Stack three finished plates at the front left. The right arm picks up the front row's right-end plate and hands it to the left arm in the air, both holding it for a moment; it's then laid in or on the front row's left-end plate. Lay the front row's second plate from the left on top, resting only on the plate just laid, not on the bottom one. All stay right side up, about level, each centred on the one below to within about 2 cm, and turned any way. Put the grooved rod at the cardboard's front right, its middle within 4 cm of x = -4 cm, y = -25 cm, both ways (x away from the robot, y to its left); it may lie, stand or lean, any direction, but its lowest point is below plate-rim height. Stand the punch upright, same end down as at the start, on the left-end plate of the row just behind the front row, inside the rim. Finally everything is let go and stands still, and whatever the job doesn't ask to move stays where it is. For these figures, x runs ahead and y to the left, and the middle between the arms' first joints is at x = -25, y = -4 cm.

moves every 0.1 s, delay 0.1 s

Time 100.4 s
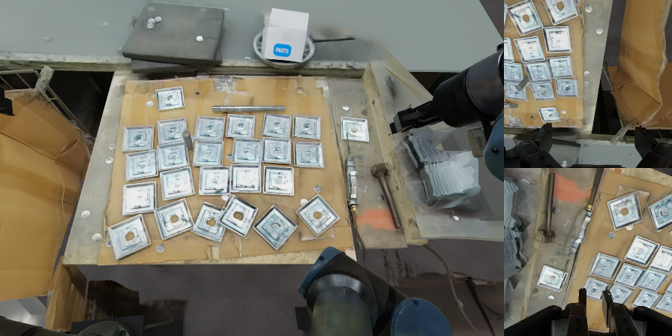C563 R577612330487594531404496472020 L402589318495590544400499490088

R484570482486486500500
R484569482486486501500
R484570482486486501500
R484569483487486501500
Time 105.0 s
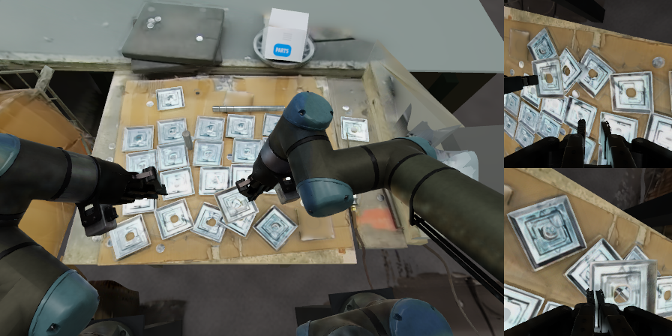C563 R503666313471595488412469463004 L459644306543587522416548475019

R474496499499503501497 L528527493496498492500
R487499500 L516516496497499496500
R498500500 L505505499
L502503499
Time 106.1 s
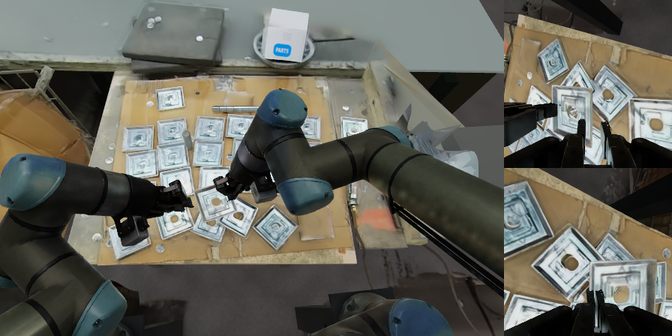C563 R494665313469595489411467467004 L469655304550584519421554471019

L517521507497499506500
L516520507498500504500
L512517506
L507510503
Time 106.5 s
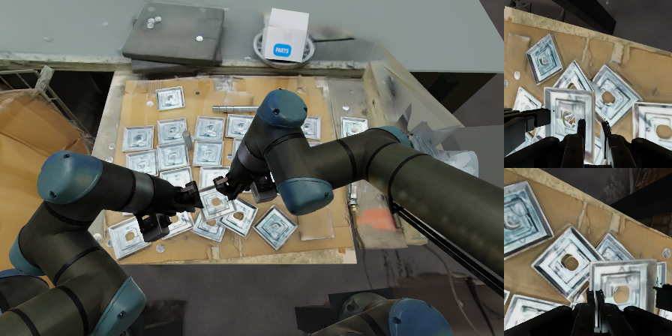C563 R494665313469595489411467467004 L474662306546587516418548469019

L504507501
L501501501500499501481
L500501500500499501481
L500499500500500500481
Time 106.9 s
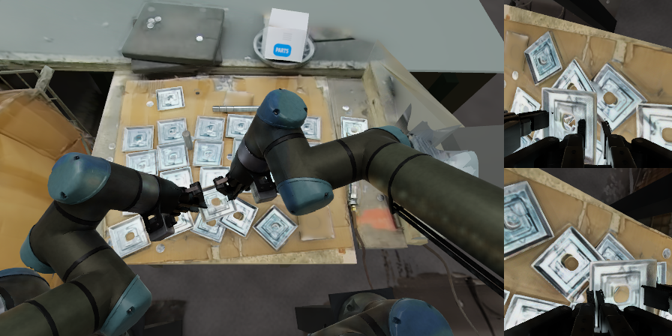C563 R494665313469594489411467467004 L476664307545588516418548469012

hold
hold
hold
hold
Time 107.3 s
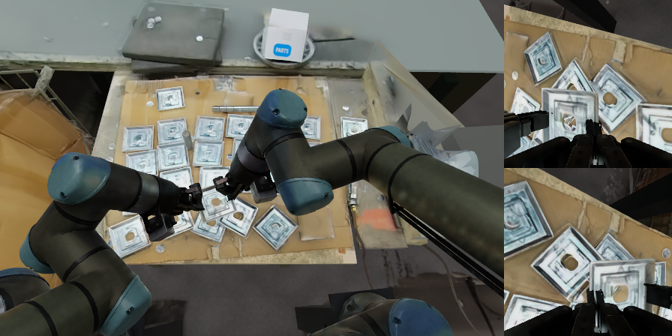C563 R494665313469594489411467467003 L476664307545588516418548469002

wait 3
R500500500500500500516
R500500500500500500516
R501497500500500500516
R501494500
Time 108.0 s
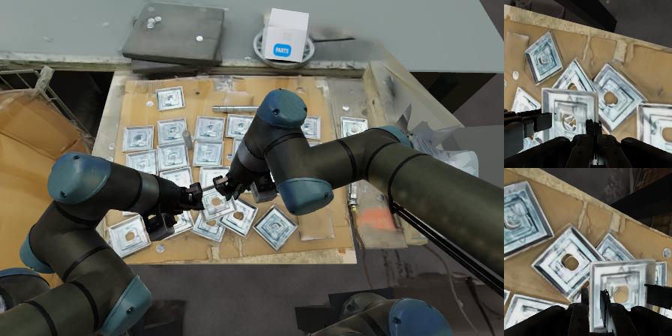C563 R494665313470595489411467467017 L476664307546588516418548469002

R504486502 L499501499
R506480504 L498501499
R508483517502494499500 L486503495
R507491528503488498500 L474506491500498499498
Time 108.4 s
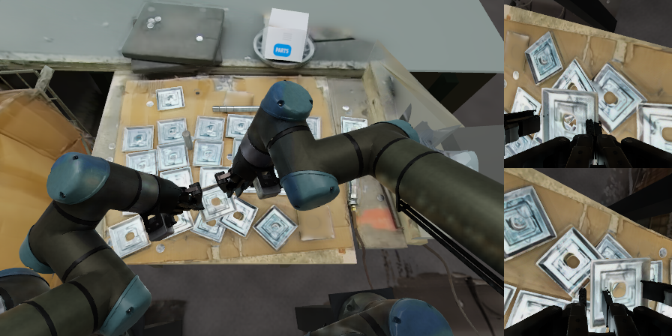C563 R495660314470595489412468466019 L475664307546587516418549469002

R508501549505479497511 L453510484500497499498
R509506561506474496511 L442512480501496498498
R510509570507470496511 L432513477502497498498
R511510570507470495500 L432514477502496497498
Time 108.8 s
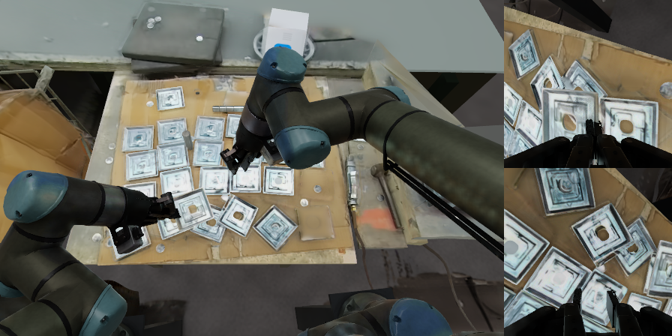C563 R499660333477597488423474442030 L458667301547586519420551467002

R511510571507469495500 L433514477501496498498
R511510571507469495500 L435514477501496498498
R510509571507469495500 L449511482
R510509571507470495500 L462508487500498498498
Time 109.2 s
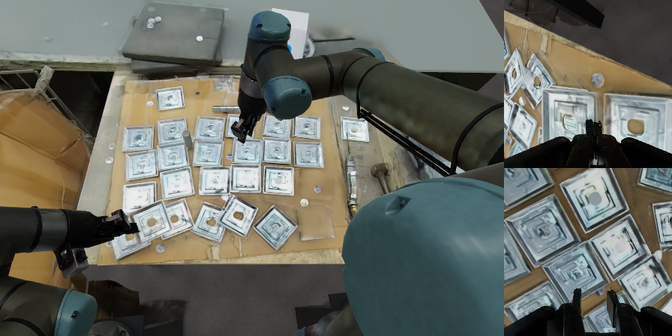C563 R503664359488599490451485414031 L434672293548584523423554464002

R510510571507470495500 L482505493
R510510571506469496500 L492502497
R509509564506472496500
R508508557505476496500
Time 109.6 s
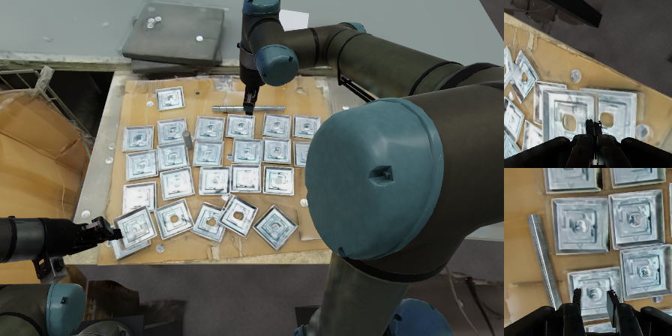C563 R507667385497600496486495401031 L427673291549584524425555463002

R505505535504485498500
R503503519502492499500
R500501504
hold
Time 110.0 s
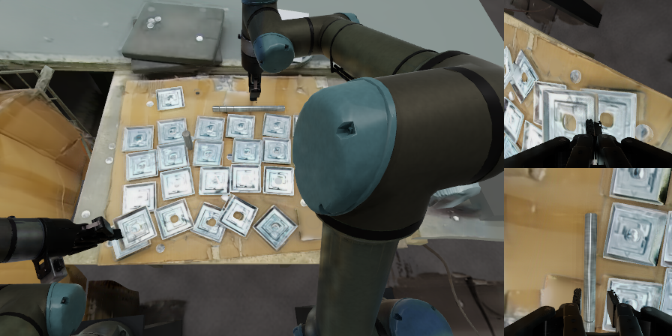C563 R509668398500600500505500400031 L427673291549584524425555463002

hold
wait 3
L496503499500501501498
L492506497
L484513495500501503498
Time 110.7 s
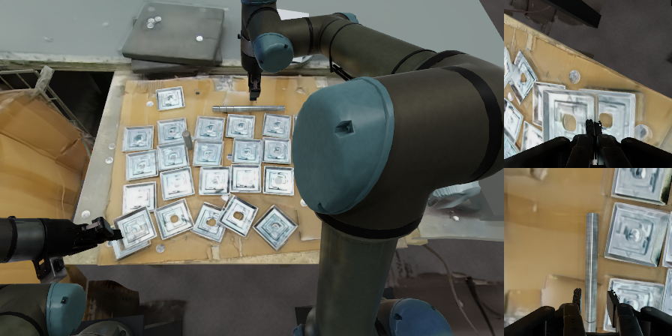C563 R509669398500600500505500400031 L426674291549584523424554464003

L480518494499501503498
L484518495
L492515498
L499507501
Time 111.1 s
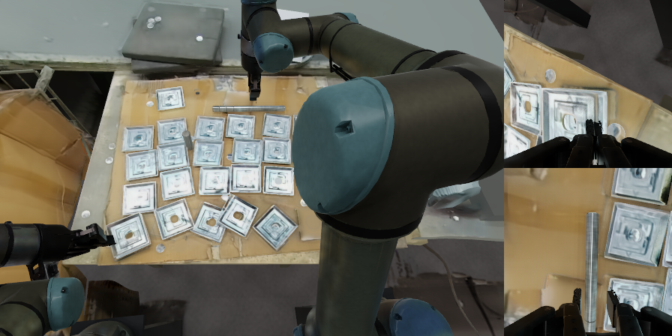C563 R509669398500600500505500400031 L420680289546586522422551464003

L500505500
L500501500501500500514
L500500500500500500511
L500499500500500500511
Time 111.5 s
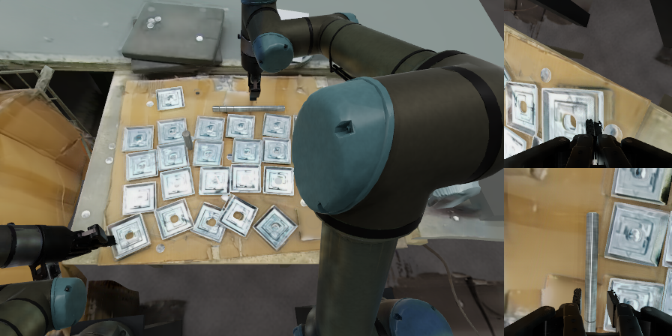C563 R509669398500600500505500400031 L420682289546586522422551464008

hold
hold
hold
hold
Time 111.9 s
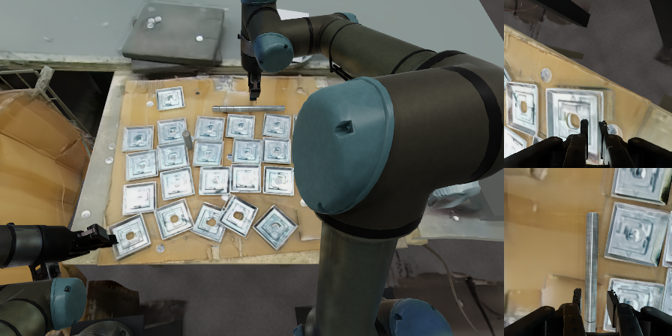C563 R509669398500600500505500400031 L420681289546586522422551464013

hold
L499497500
L498494499
L495485498
L493478497
L505477503498500506505
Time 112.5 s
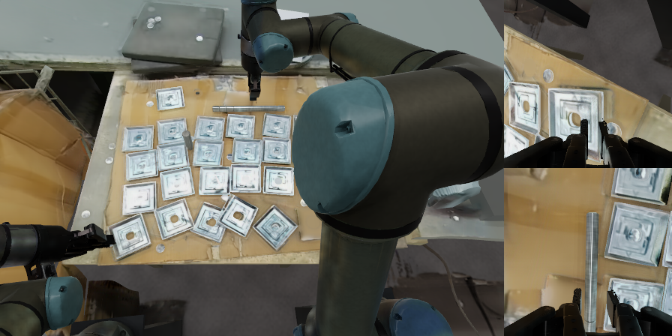C563 R509669398500600500505500400031 L419678288546586522422551464013

L519482509495500511505
L541486519491501520505
L552486524489502525500
L559486527488502528500
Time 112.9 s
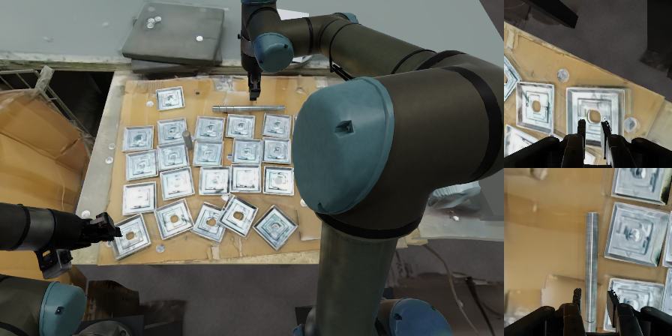C563 R509669398500600500505500400031 L428672292531594514415534461019

L556487525488501526500
L539492517491501518500
L524495511495501511500
L508499504498500504500
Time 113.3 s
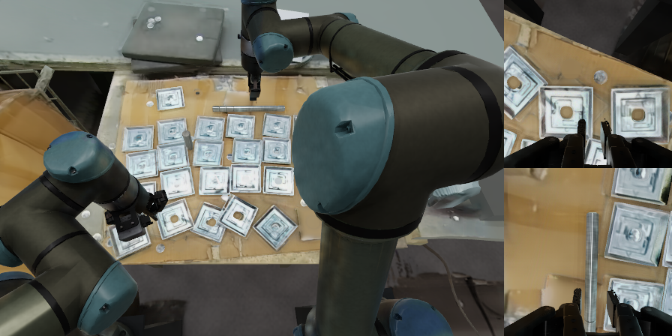C563 R509669398500600500505500400031 L446667300503600501408503460019

L504499502
hold
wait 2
R500505500 L499505500
R500509500 L499511500
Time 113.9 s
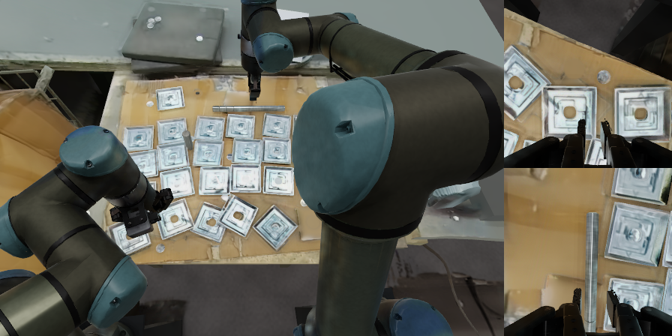C563 R509669398500600500505500400031 L447667301500600500408500460019

R500520501 L498524500
R500527501499501500500 L497533499
R500533500 L497537499
R501532500 L498534499
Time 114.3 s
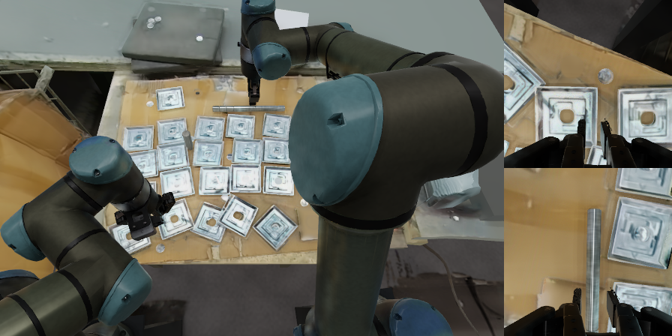C563 R509676398500600500505500400031 L447676301500600500408500460019

R501527499 L499526499
R501521500 L499519499
R501512500 L499510499
R501507500 L499505499
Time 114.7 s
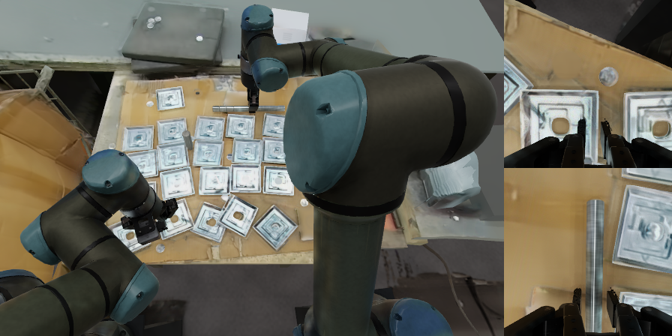C563 R509685398500600499504499400031 L447684301500600500408500460019

R501502499 L499501499500500500481
L500500499500500500481
R500500500500500500470 L500500499500500500482
R500498500501500500470
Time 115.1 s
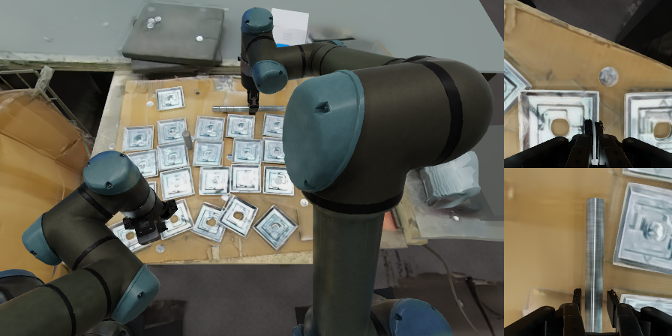C563 R509686398500600499504499400030 L447685301500600500408500460004

R500498500501500500471
R500498500500500500481
R500498500500500500481
R500499500500500500481
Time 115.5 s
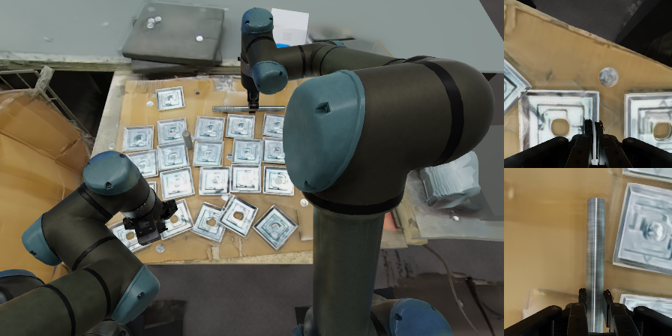C563 R509686398500600499504499400020 L447685301500600500408500460005

hold
hold
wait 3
R500495501 L499495500
R500492500 L499490500
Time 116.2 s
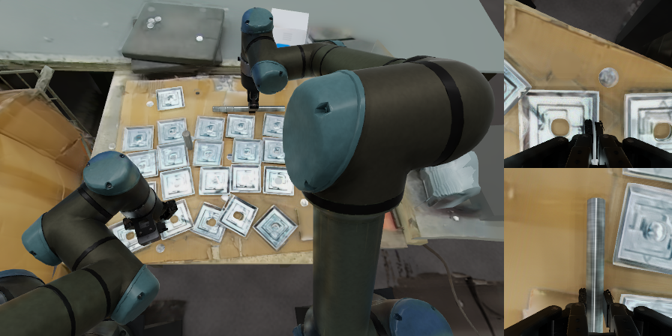C563 R509686398500600499504499400020 L446685301500600500408500460005

R501482500 L500476501
R501475499 L501465502
R506477487500498500490 L490468497
R510485475500496500490 L479478492501499500496
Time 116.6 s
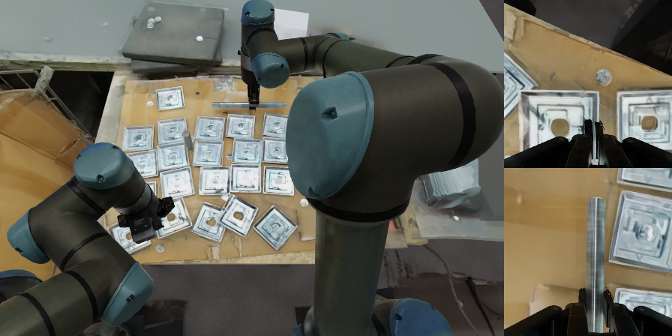C563 R509680397500600499504499400020 L446677300500600500408500460005

R519494454500493500490 L461492485
R523497443500491500490 L451497481500497500496
R527500433500490500490 L453501482
R527499434500489500490 L464500486
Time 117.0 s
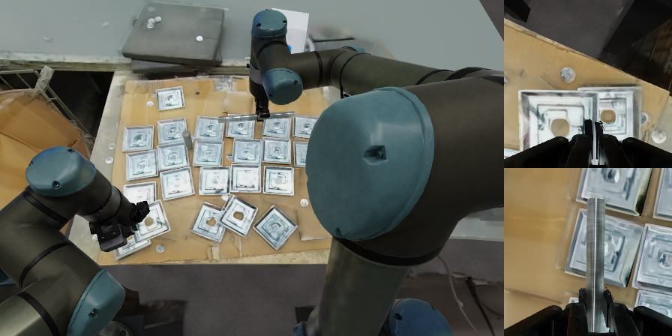C563 R516677380500600499514499401020 L432673295500600500409500458005

R527499434500489500490 L482500493
R527499433500489500490 L492500497
R527500433501490500490
R528500433501490500490
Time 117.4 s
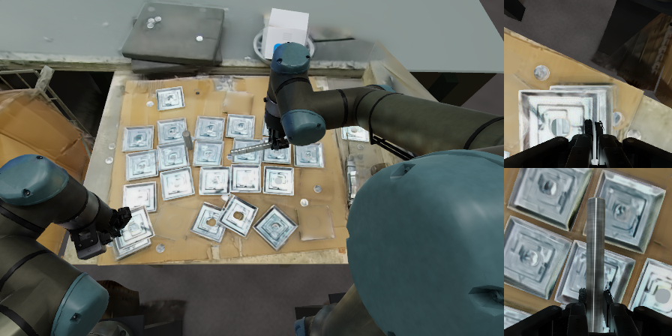C563 R525677355500600499527499404020 L425673292500600500409500457005

R528500433500490500490
R527500433500489500490
R527500433500489500490
R527500433500489500490
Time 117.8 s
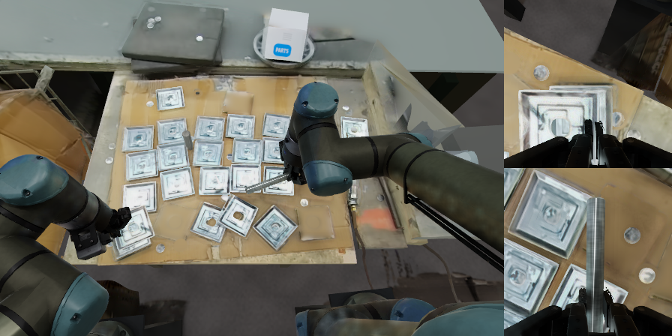C563 R535677330500600500540500408020 L425673292500600500409500457005

R527500433500490500490
R527501433500490500490
R524501440500491500490
R522500446500491500490
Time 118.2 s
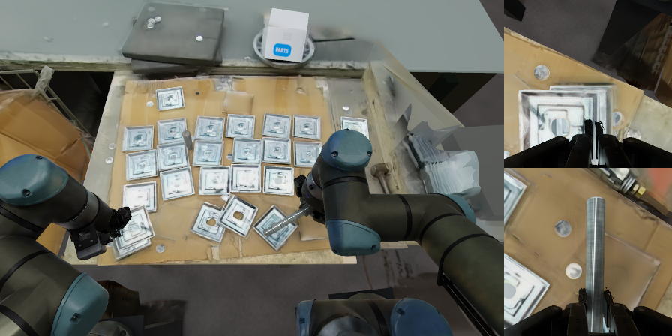C563 R545677305500600500552500414020 L425673292500600500409500457005

R513500466500494500490
R507500481500497500490
R502501495
R501501497
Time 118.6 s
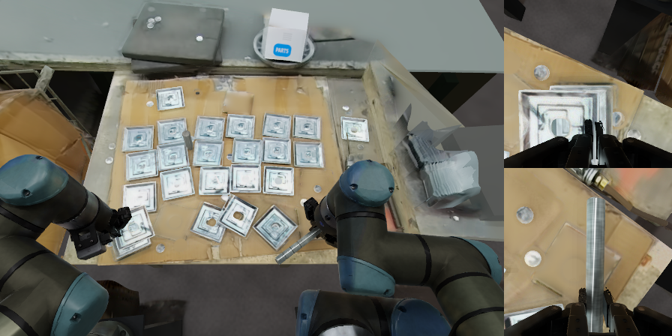C563 R549677293500600500557500418020 L425673292500600500409500457005

hold
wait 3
R500503500 L497503498
R500506500 L493506496501499499496
R500513500 L487513492
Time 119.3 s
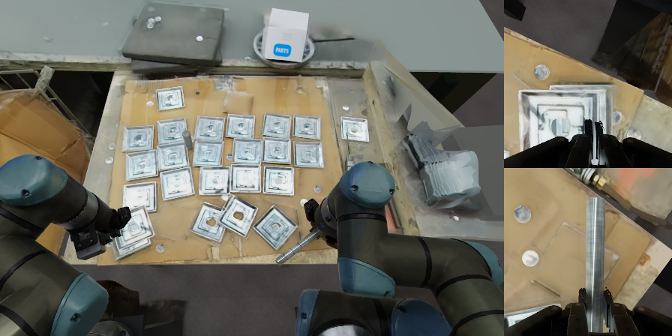C563 R550678293500600500557500418020 L424674292500600500410500457005

R500518500 L484517491501499498496
R500518499 L489518493
R500514500 L494515496
R500508500 L499509498
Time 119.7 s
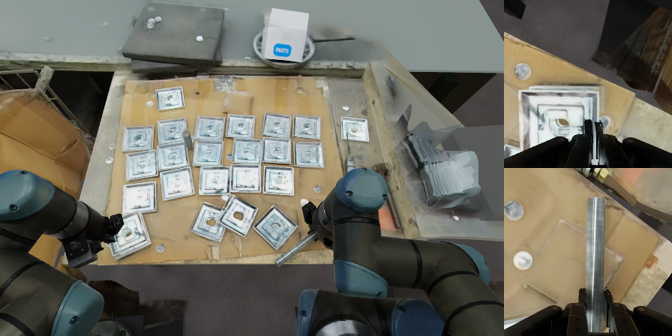C563 R550683293500600500557500418020 L420679290502600501410503456005

R500505500 L499506498
R500501500500500500515 L500503499500500500514
R500500500500500500515 L500502499500500500509
R500500500500500500515 L500501499500500500509
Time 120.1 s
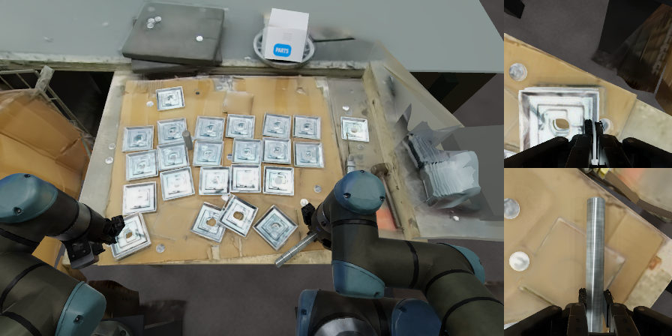C563 R550685293500600500557500418023 L420681289502600502410503456009

R500500500500500500507
hold
hold
hold
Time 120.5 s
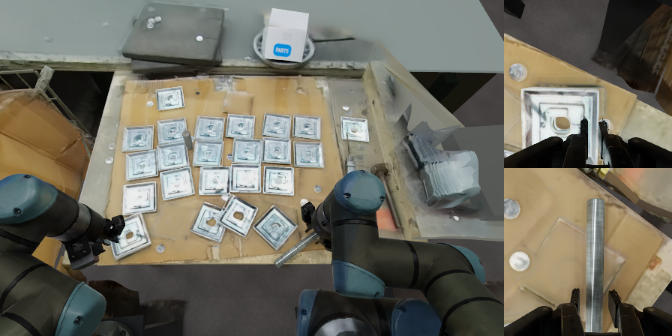C563 R550685293500600500557500418034 L420681289502600502410503456013

R500496500 L500497499
R500493500 L500494500
R500477500 L500485501
R500465500 L501478503
R500452501 L507477514
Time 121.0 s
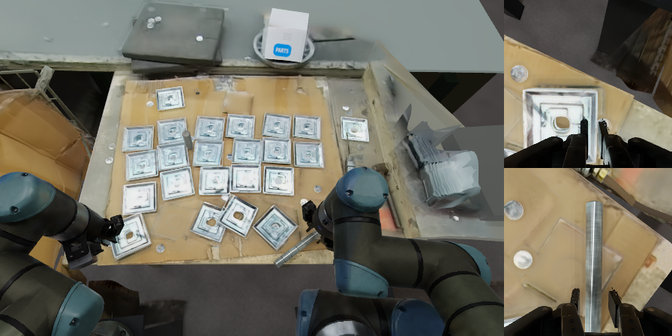C563 R550682293500600500557500418034 L420679289502600501410502456013

R500452500 L514481525
R500462500 L525485543499500501532
R500474500 L531485554500500501532
R500489500 L536486562500500501532
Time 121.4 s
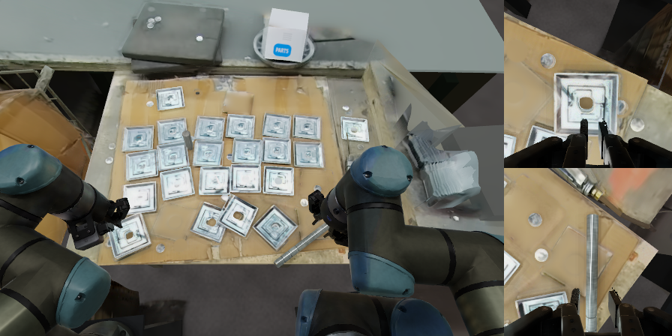C563 R550665293500600500557500418034 L426671299502600501410502456020

R500495500 L535486562500500500521
L536486563500500500508
L536486563
L536486562500500501500
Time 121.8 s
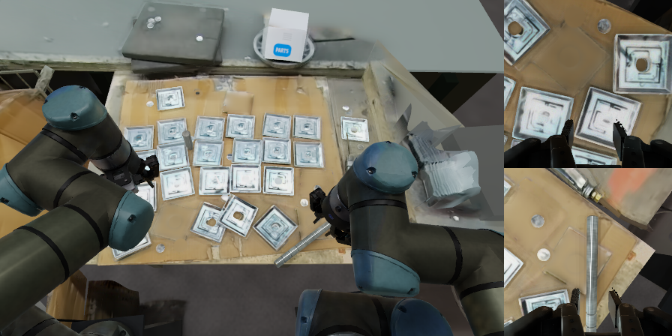C563 R550663293500600500557500418034 L439666322501600501410502456046

L536486563
L536486563
L536486562
L531488554
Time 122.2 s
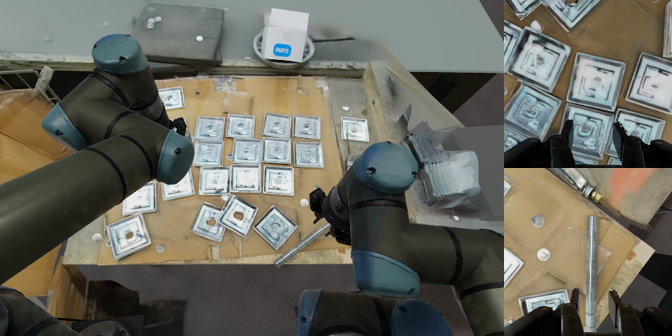C563 R550663293500600500557500418034 L453661345501600500410501456046

L527490547500500501500
L516494529
L509496515
L501499503
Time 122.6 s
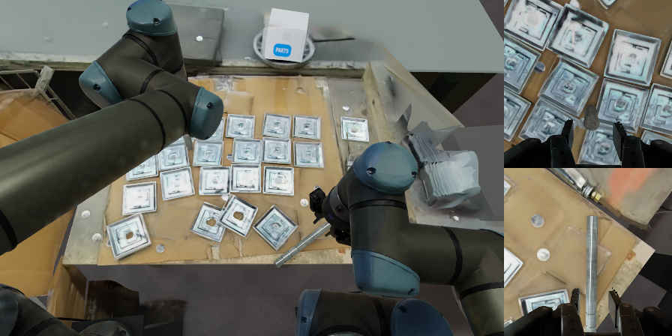C563 R550663293500600500557500418034 L461658360500600500410500456046

L501499502
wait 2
L499505502
L499511502
L498523502
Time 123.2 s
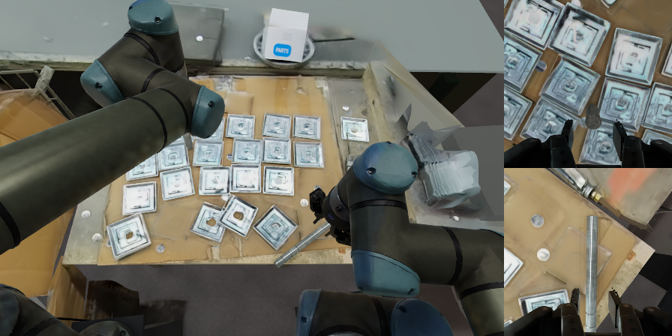C563 R550663293500600500557500418034 L462658361500600500410500456046

L497532501
L497534500
L498530500
L499519499
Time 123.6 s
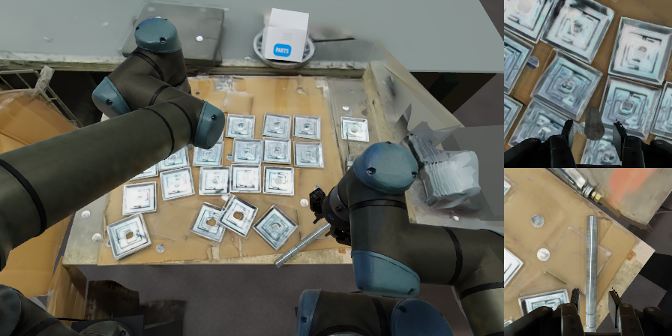C563 R550663293500600500557500418034 L461669361500600500410500456046

L499512500
L499505499
L499503499
L499500499499500500460
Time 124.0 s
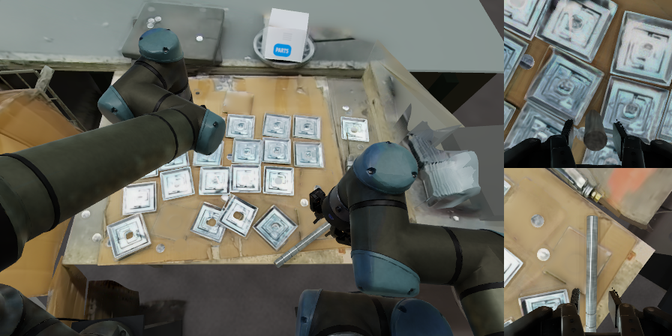C563 R550663293500600500557500418034 L461673361500600500410500457046

L499499500499500500460
L499499500500500500460
L500500500500500500469
L500500500500500500479
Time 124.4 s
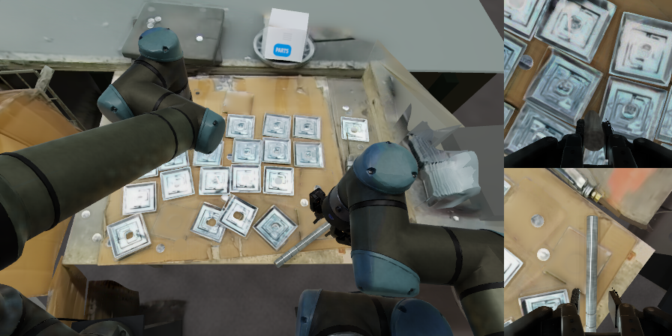C563 R550663293500600500557500418034 L461673361500600500410500457021

L500500500500500500479
L500500500500500500479
hold
hold
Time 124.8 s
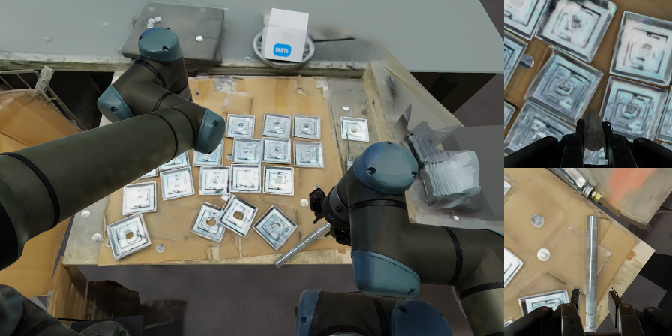C563 R550663293500600500557500418034 L461673361500600500410500457021

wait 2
L500496500
L500493500
L500481500
L500472500
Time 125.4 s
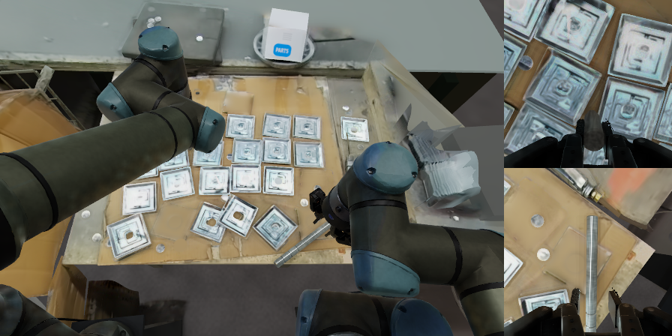C563 R550663293500600500557500418034 L461671361499600499410499457021

L492474489
L485483479
L471494460
L464498450
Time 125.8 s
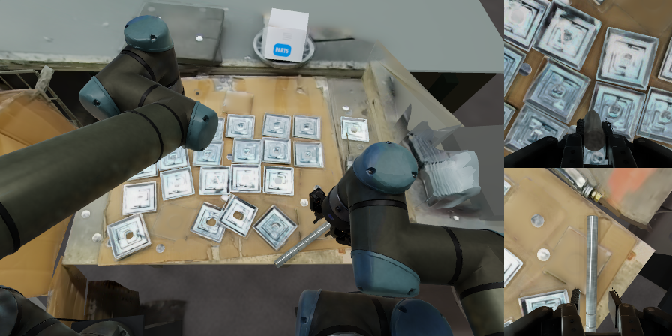C563 R550663293500600500557500418034 L457664355499600499410499457021

L458500441
L459500441
L461500444
L463501449
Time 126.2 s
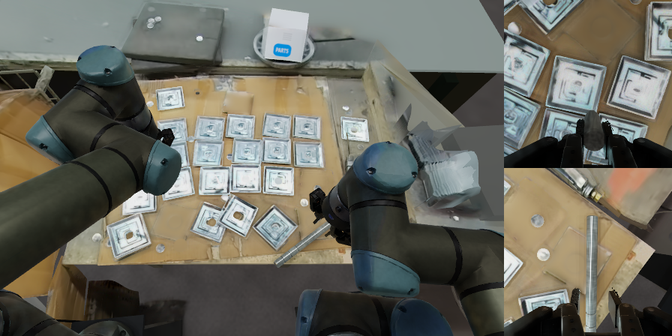C563 R550663293500600500557500418034 L442664334499600499410499457021

L475500466
L485500479
L495500493
L497500496
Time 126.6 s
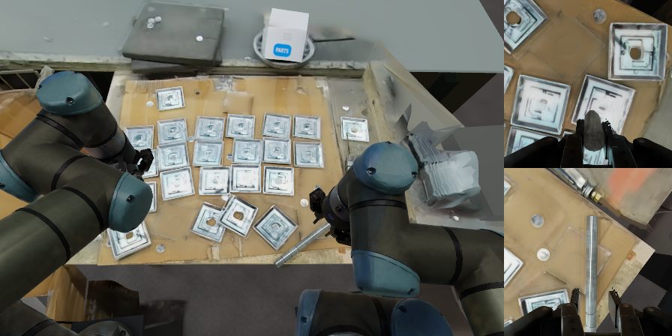C563 R550663293500600500557500418034 L434664323500600500410499457021

hold
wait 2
L498503498
L497505497
L493511494
